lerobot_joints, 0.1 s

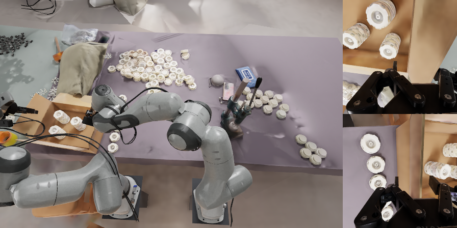R joints 29 36 37 -97 -8 144 70, 338 419 189, -7 38 -92, 13 92 37, 64. L joints -71 -49 118 -90 23 117 53, 387 826 205, 32 -17 -93, 10 98 -14, 64. Camera -89 -35 1171, 46 2 -89, 4 -100 0
{"right_j1.pos": 29.0, "right_j2.pos": 35.5, "right_j3.pos": 36.5, "right_j4.pos": -97.1, "right_j5.pos": -7.5, "right_j6.pos": 143.7, "right_j7.pos": 69.7, "right_grip.pos": 74, "left_j1.pos": -70.8, "left_j2.pos": -48.7, "left_j3.pos": 118.1, "left_j4.pos": -89.7, "left_j5.pos": 23.0, "left_j6.pos": 117.4, "left_j7.pos": 53.4, "left_grip.pos": 73}

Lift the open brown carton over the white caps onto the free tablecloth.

{"right_j1.pos": 29.2, "right_j2.pos": 35.7, "right_j3.pos": 36.4, "right_j4.pos": -97.0, "right_j5.pos": -7.7, "right_j6.pos": 143.9, "right_j7.pos": 69.9, "right_grip.pos": 27, "left_j1.pos": -70.9, "left_j2.pos": -48.8, "left_j3.pos": 118.2, "left_j4.pos": -89.8, "left_j5.pos": 23.0, "left_j6.pos": 117.6, "left_j7.pos": 53.3, "left_grip.pos": 27}
